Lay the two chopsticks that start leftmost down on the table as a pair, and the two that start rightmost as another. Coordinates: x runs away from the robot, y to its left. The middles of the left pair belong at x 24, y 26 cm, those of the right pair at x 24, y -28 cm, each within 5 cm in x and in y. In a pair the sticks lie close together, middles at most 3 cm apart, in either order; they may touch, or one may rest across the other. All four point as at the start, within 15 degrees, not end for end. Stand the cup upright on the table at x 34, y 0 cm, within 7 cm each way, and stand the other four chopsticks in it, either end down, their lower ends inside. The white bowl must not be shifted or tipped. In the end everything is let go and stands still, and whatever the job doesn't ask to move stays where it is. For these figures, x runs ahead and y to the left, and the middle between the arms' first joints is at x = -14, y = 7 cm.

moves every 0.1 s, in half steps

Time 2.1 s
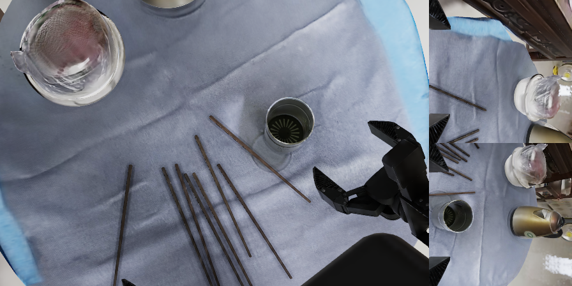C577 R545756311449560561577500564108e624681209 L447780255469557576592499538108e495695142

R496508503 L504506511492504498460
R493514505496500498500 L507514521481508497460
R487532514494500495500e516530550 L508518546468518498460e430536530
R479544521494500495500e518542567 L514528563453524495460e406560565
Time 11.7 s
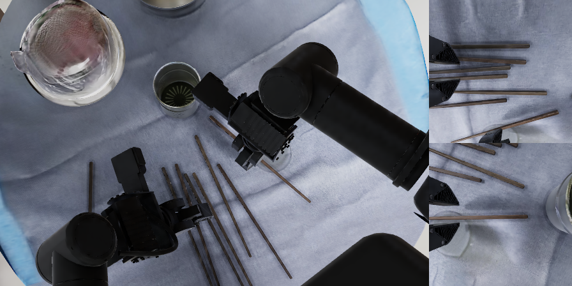C577 R517806315500600500566500575026e574709284 L493806286540590517582456536023e461712208

L500514500e479492506
L495512496
L495504496
L489502495
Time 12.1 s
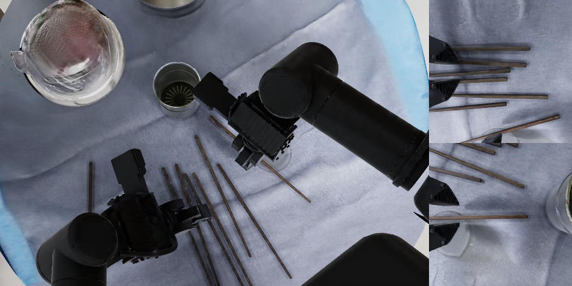C577 R517806315500600500566500575026e574709284 L492808285540590517583456536023e459711208

L481500493
L479500492
L479500492
L481498493e478492496
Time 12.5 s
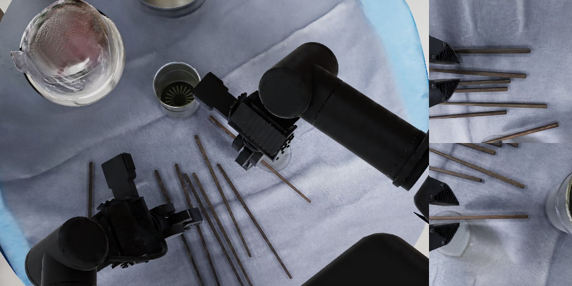C577 R517806315500600500566500575026e575709284 L488808283540590517582456536023e457711207

L488492497497500505500e487496496
L490488497497502512500
L494482499491502522500
L487482494485500535500
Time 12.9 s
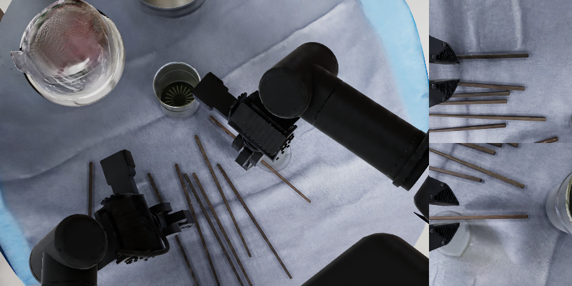C577 R517806315500600500566500575026e575709284 L483807282525596511588473538023e457711207

L492484498484500537500
L488492497484500537500
L495498497489500526500e514500520
L501502498493500514500e499496515
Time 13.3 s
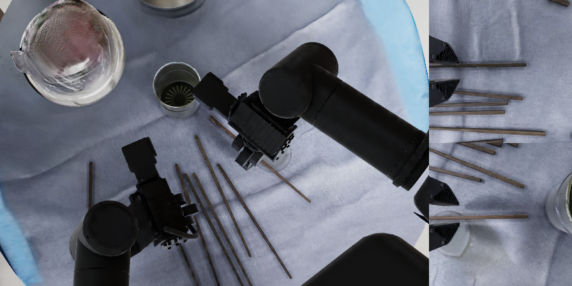C577 R517806315500600500566500575026e575709284 L480805281502600501592497540023e463712210

L493504496496502509500
hold
L505498503
L505498503
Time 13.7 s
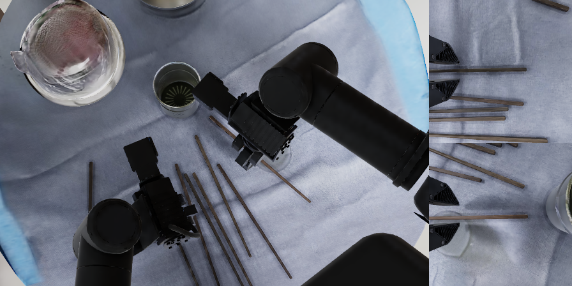C577 R517806315500600500566500575026e574709284 L479806280500600500592500539023e463712211

L505498503
hold
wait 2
R500510500 L499510497
R502518501 L497516496500498500500
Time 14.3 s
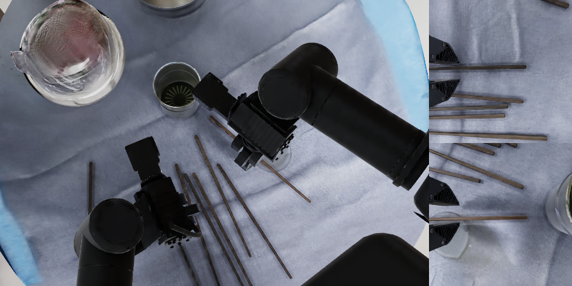C577 R517807315500600500566500575026e575709285 L480807281500600500592499540023e463712211

R504518500 L494518495
R504514502e512490521 L495516497499498502500
R502512501e512488526 L495514497
R509514509 L498514499e481492506
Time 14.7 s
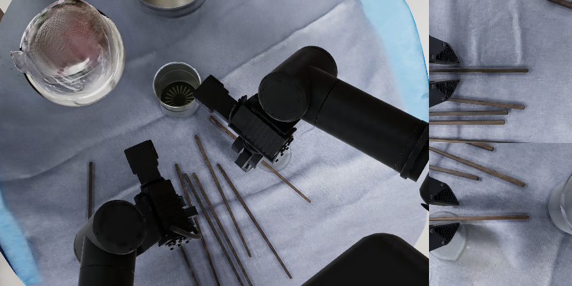C577 R517810315500600500566500575026e576708288 L480810280500600500591500541023e463712212

R504512502 L498512499e478492509
R500508500 L490512497
R500504500500500500474 L495506497500500500477
R500500500500500500474e507492517 L495502497500498500477
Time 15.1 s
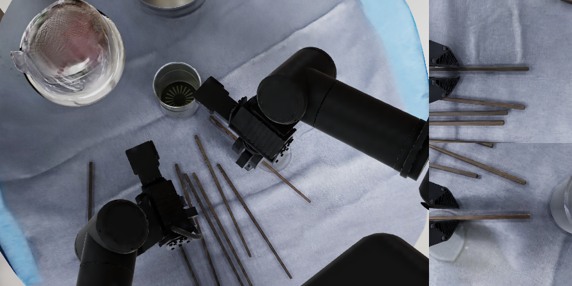C577 R517811314500600499566501575011e575707288 L480811280500600500591500541009e461711213

R500500500500500500484e508492515 L496502498500500500486
R507500508 L496502498
L495502497
R500500496 L495502497
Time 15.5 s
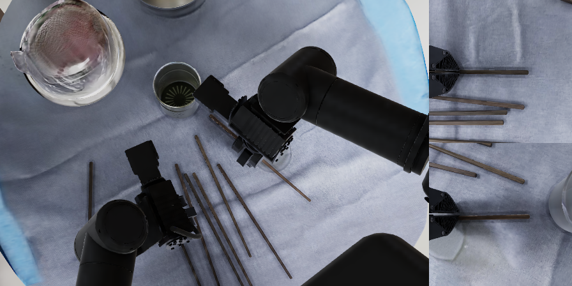C577 R517811315500600500566500575005e576706290 L480811280500600500591499541004e461711213

L495502497
L496502498
L497500496
L497500496
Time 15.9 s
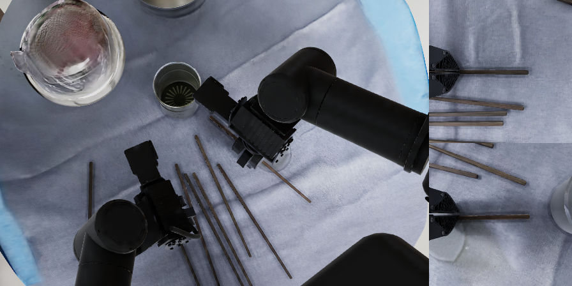C577 R517811315500600500566500575005e576706290 L479811280500600500591500541004e460711213

hold
hold
hold
R502482501 L501488498
R504464502 L503476499
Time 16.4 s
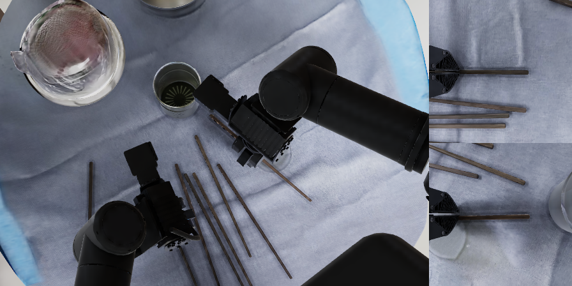C577 R518809315500600500566500575005e578706291 L479810279500600499591501541004e459710212

R534462535499502502497 L474460507501502498496
R567468564499506502497 L447452512501506498496
R592478590503508499497 L409462518502506501496
R590486589501508498497e559456553 L401474520504508502496
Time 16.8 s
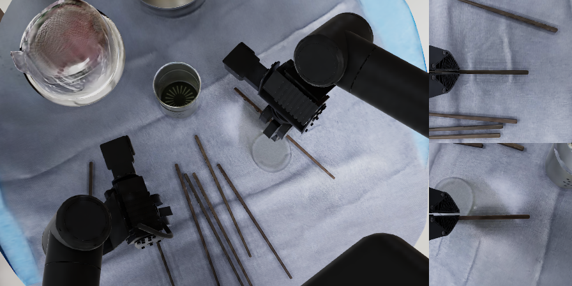C577 R530803328499600499569501572005e587702296 L467803280501600499593500536004e453707213

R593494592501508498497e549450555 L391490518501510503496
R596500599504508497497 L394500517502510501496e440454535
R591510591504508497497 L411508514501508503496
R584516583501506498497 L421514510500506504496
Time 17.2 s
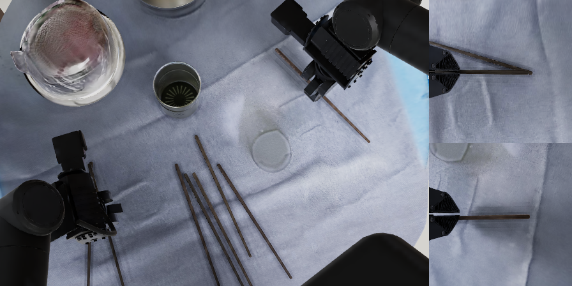C577 R549805346499600500573501568004e593694305 L448805282500600500595500530004e443700218

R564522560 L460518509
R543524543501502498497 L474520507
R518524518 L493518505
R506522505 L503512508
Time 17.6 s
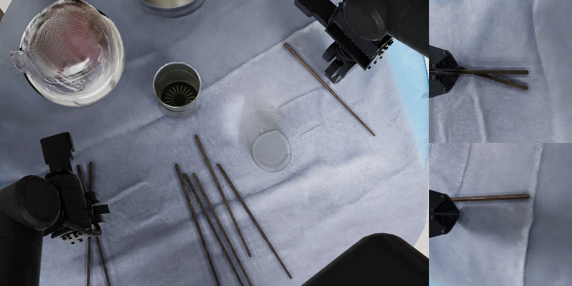C577 R557809354500600500574500567000e592691308 L443809282499600499596501529004e442698221

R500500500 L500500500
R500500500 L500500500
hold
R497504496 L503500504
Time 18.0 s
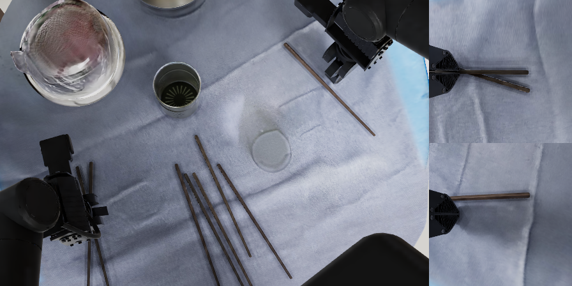C577 R557810354500600500574500567000e591691308 L442809281499600499596501529004e442698221

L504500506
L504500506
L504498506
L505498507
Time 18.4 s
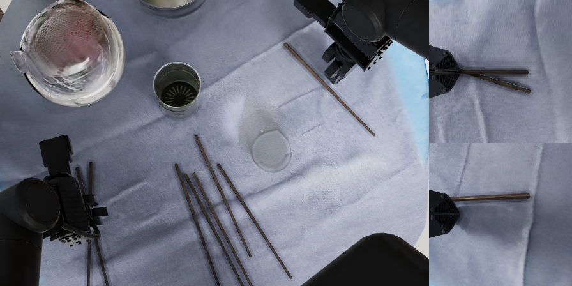C577 R557810354500600500574500567000e591691308 L442810281499600499596501529004e442698221

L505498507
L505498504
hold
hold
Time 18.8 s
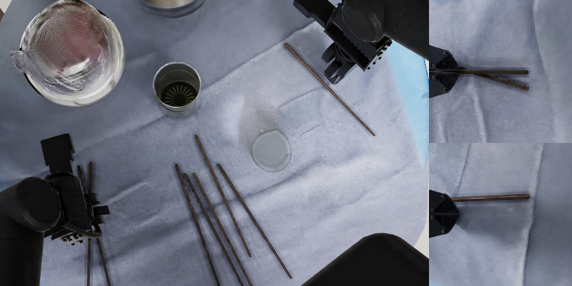C577 R557810354500600500574500567000e591691308 L443809282500600500596500529004e442698221

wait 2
R500490500 L502500505
R500478500 L505502509
R489474486500500500526 L505504509
R477476471500500500526 L503504504
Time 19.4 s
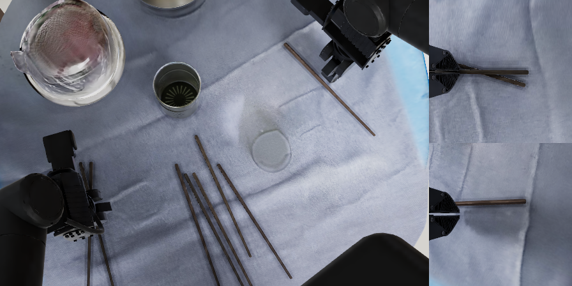C577 R554805353500600501574500567012e593691308 L444810283500600500596500529004e443698223

R475492470500498500520 L500502500500500500520
R484508479498500499507 L500502500500500500520
R493510483 L498502499498502499516
R502504492 L498502499498502499506
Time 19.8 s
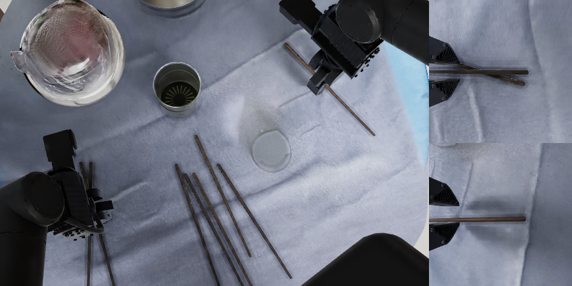C577 R550805349499600500574500568025e592692306 L444810284500600500596500529022e443698223

R507502499
R506502496
R505502498
R505500498
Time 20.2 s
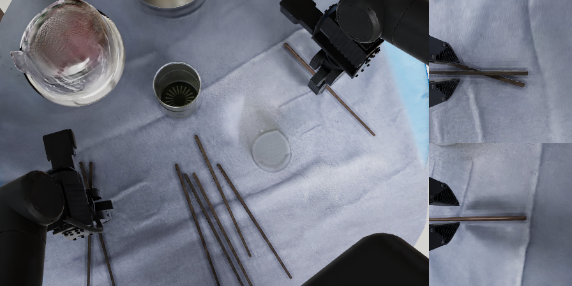C577 R551805349499600500574500568025e592692306 L443810284500600500596500529023e443698224

R504500497
hold
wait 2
R503510499
R503518499
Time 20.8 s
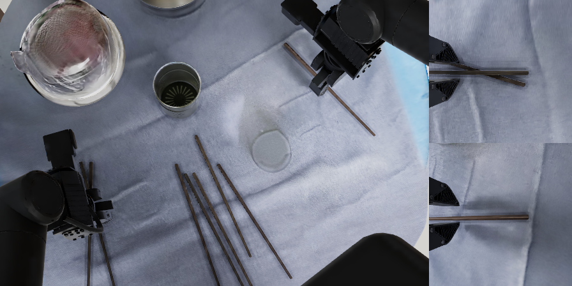C577 R552807349500600500574500567025e592692306 L444810283500600500596500529023e443698224

R500518500
R496514503
R496514505
R496514505
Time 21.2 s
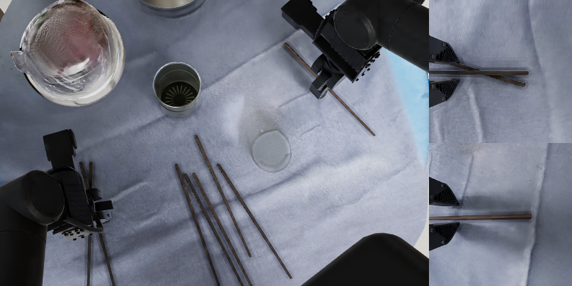C577 R552810349500600500574500567025e590693306 L444810283500600500596500529023e443698224

R496510505
R496508505
R496504505502498501475
R496500503502498501475
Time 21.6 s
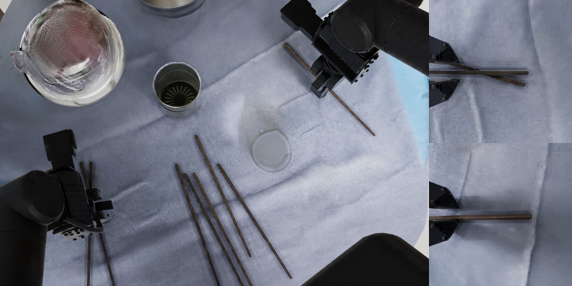C577 R552811349500600500573500568012e589693306 L444810283500600500596500529023e443698224

R496498503502500501484
R497500501500500500494
R497500501499500502494
R496500503502500501494
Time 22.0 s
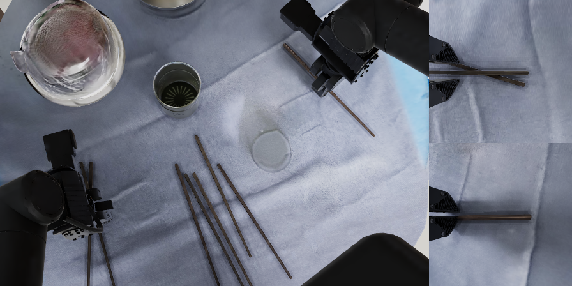C577 R551811349500600500573500568007e589693306 L444810283500600500596500529023e443698224

R500500504
hold
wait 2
R503490504
R506478505500502500494
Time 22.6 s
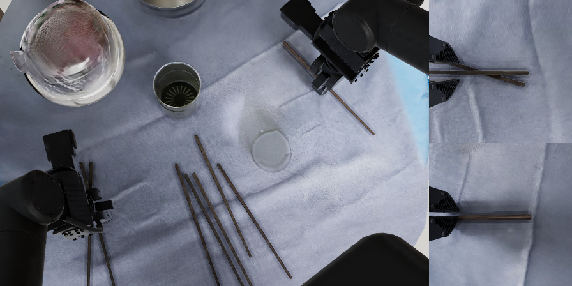C577 R551810350499600501574500568007e590693306 L444810283500600500596500528023e443698224

R519484516
R530498526
R527508522
R514512516
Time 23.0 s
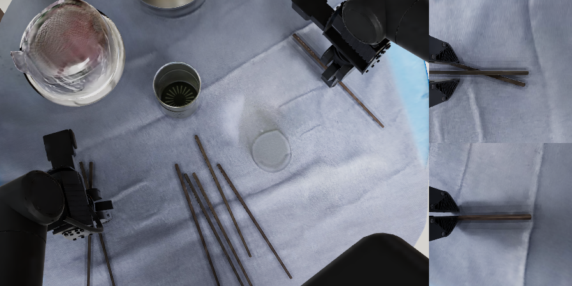C577 R556810353500600500574500567007e591692307 L444810283500600500596500528023e443698224

R505512504
R499506502
R496502503500500500518
R496500503500500500518
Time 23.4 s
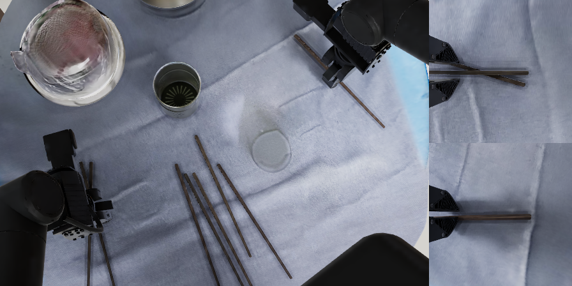C577 R557811353500600500574500567014e590692307 L444810283500600500596500528023e443698224

R496498503500500500515
R499498502500500500506
hold
hold
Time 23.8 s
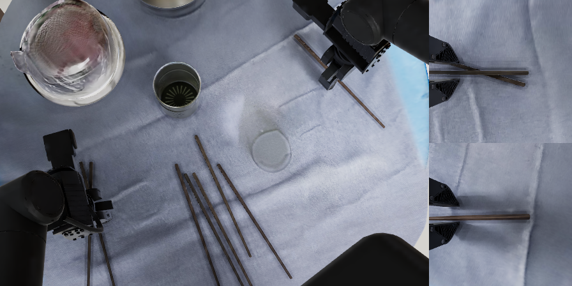C577 R556811354500600500574500567024e591692307 L444810283500600500596500528023e442698222

hold
R497480496 L500480500510500503500
R496462494 L500460500517500506500
R481458453500504500500 L495442478531498509500
R485478453 L501456480528498507500
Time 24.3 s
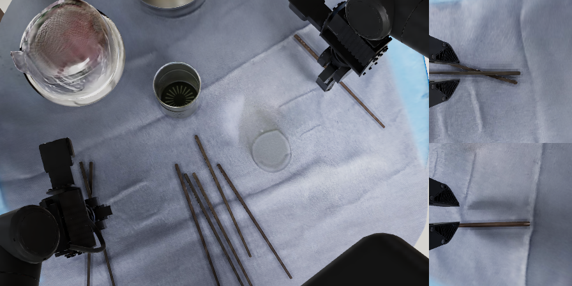C577 R553804349500600501575499566024e596692305 L443801283495599515596501529023e437700205

R474486425 L498448459533500510500
R465480403500506500500 L502446470536500509500
R448488374498508504500 L499464453525500508500
R450498366496508503500 L507484477513502502500
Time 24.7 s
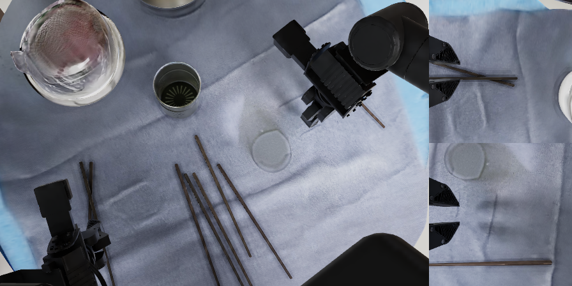C577 R545801330500600502578499563024e601700295 L442793277489593535596500529023e434697184

R449500368497508501500 L503498488
R448502370497508501500
R447504367496506503500 L496498500
R449506368497506501500 L496498500
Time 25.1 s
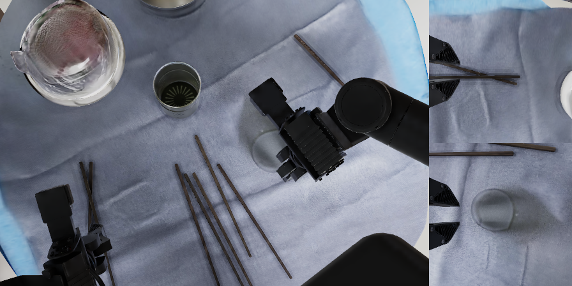C577 R534801305500600502581499559024e600708279 L443792276490593536596499528023e433696183

R449508368497508501500 L496498500
R449512368496508503500
R453518372497506501500
R466522405
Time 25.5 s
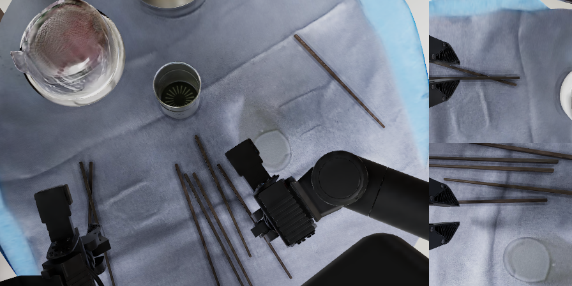C577 R524803281499600501584500555024e597713264 L442792276490593536596500528023e433696182

R477522438496502500500
R494514477
R501506489
R504502497
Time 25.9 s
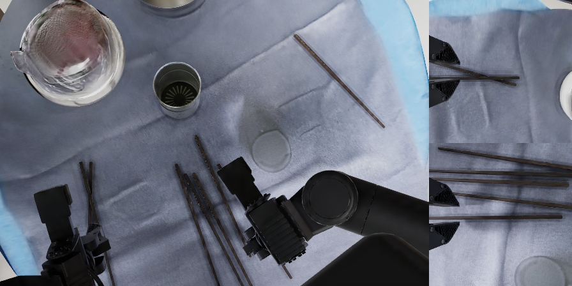C577 R522805276499600500584500554024e595714261 L442792276490593536596500528023e433696182

R504502497
R503502499
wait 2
R503510499
R503518499
R503518499
R500514500
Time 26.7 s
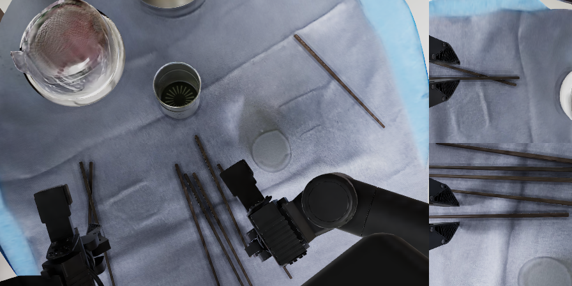C577 R523809275500600500584500554024e595714261 L442792276490593536596500528023e433696182

R497512501
R497512501
R496510503e500498518
R496508503e501498521
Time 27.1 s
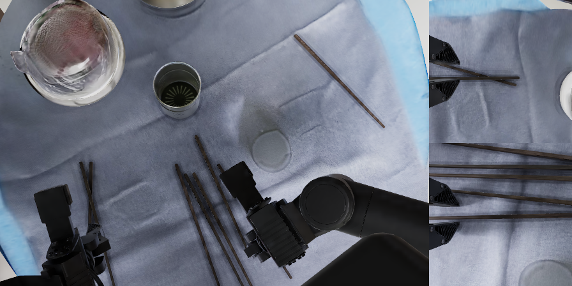C577 R523811275500600500584500554024e595714262 L442792276490593536596500528023e433696182

R500504504503498499476
R499500502500500500476
R499498502500500500485
hold
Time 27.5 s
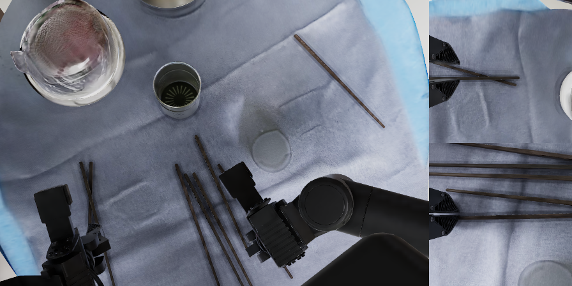C577 R523811275500600500584500554004e595714264 L442792276490593536596500528023e433696182

hold
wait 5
R503480504
R505462509
R531462551500498500497
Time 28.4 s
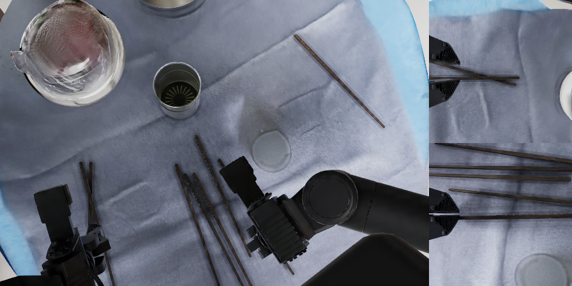C577 R524806277500600500584501555004e597713266 L442792276490593536596500528023e433696182

R556470590500496500497
R573480625503496499497
R568484625502494501497
R573492625503494499497
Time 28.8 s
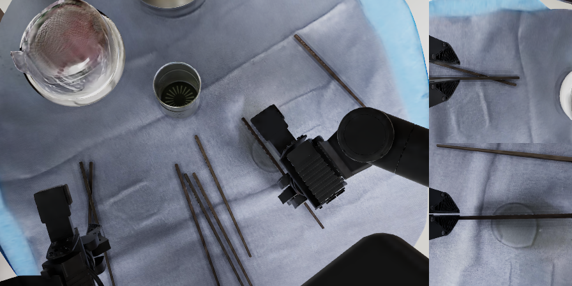C577 R537802299499600499581501558004e605707278 L442792276490593536596500528023e433696182

R573494625503494499497
R574498626503494499497
R573502627504494497497
R573508623502494496497
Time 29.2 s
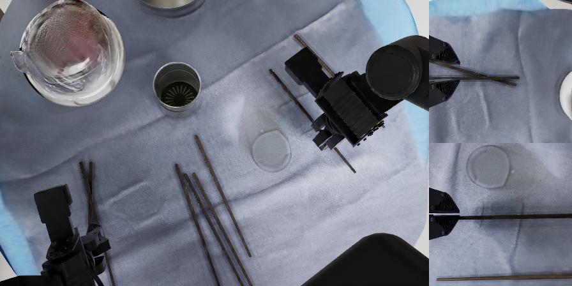C577 R552803324499600500578501562004e608699291 L442792276490593536596500528023e433696182

R570512617501494498497
R557516593
R541520567
R518524531
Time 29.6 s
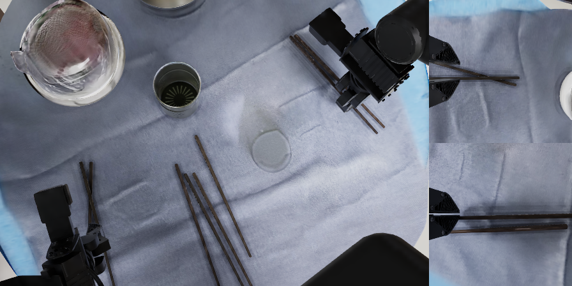C577 R562806340500600500577500564004e606693300 L442792276490593536596500528023e433696182

R508522515
R498520499
R498514499
R498506499500500500521
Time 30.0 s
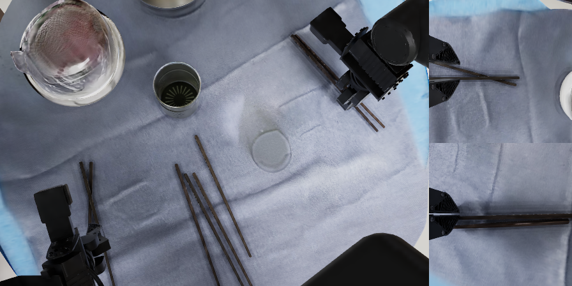C577 R563810341500600500577500564006e604694300 L442792276490593536596500528023e433696182

R498502499500500500521
R498502499500500500516
R498502499500500500506
hold
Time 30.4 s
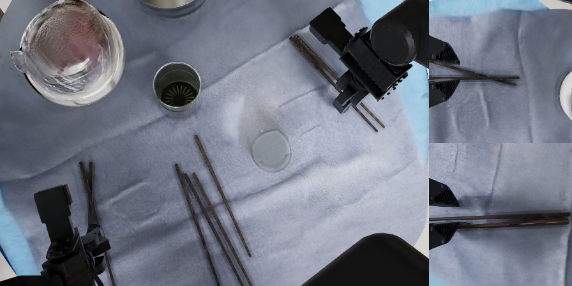C577 R562810341500600500577500564023e604694300 L442792276490593536596500528023e433696182

hold
hold
R498482499500500500540
R496462498500500500540
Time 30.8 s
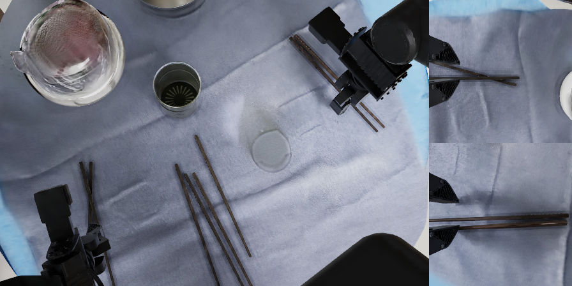C577 R562807341500600500577500564043e604694300 L442792276490593536596500528023e433696182

R458460473500504500540
R420466445500508500536
R389482421497510505525
R390492424498512504514
